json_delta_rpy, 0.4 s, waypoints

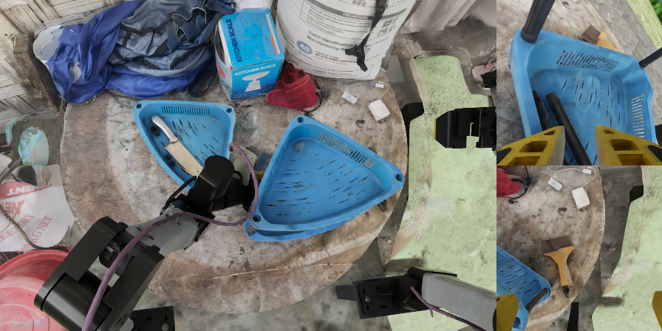R 277 -362 302, 46 -2 -89, -4 -100 0, 94. L 273 -36 77, 23 -88 -41, -67 -45 59, 21. Camera 65 92 832, 32 -10 -94, -12 -99 7

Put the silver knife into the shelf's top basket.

{"right": {"position": {"x": -0.1, "y": 0.1, "z": 0.1}}, "left": {"position": {"x": 0.9, "y": -1.8, "z": 5.8}, "rotation": {"roll": -1.2, "pitch": -0.9, "yaw": -0.3}}}
